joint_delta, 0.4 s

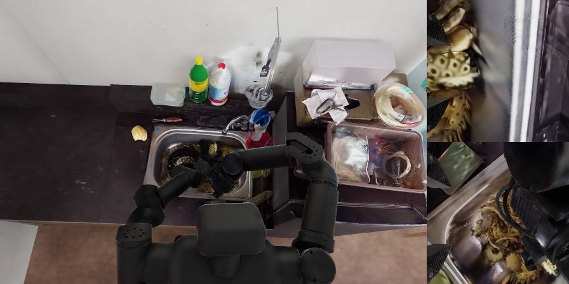R joints 91 -164 -66 -104 -140 46 -64, 302 -23 110, 12 -11 -99, 79 -60 16, 75. L joints -35 13 -67 -52 69 9 24, 536 34 -84, 62 -21 -76, -12 -98 16, 71. Camera 34 34 1329, 37 0 -93, 3 -100 1

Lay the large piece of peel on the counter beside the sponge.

R500500500500500500500501 L483453453557530449561499
